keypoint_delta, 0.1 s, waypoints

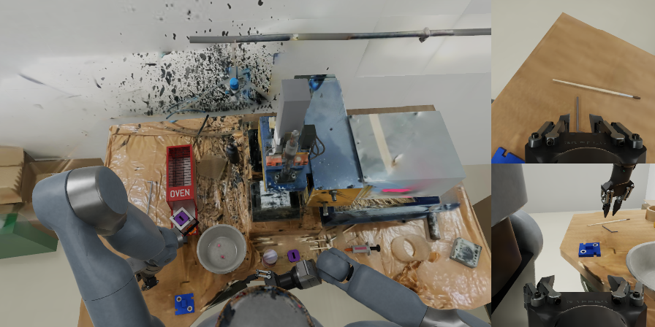R 4 1106 119, -88 42 -24, -22 10 97, 80. L -331 1124 155, -37 91 -20, -55 -4 84, 30. Camera 1187, 0 88 47, 100 -1 0

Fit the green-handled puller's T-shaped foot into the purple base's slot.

R550496503512507486501509493 L499500501501501497501500497
